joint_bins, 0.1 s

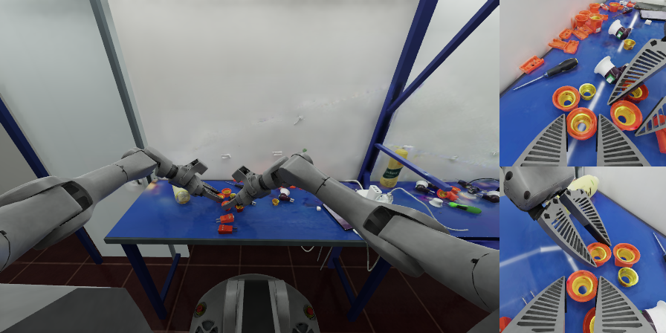R joints -41 -17 -48 -83 21 -55 30, 369 126 32, 34 61 -71, 87 -49 0, 45. L joints 33 41 51 -57 -21 19 -60, 424 174 28, 31 -62 -72, -89 -45 0, 45. Base. Camera -240 26 569, 87 1 -50, 2 -100 1

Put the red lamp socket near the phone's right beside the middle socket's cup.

128 128 128 128 128 128 128 11 128 128 128 128 128 128 128 6 128 128 128
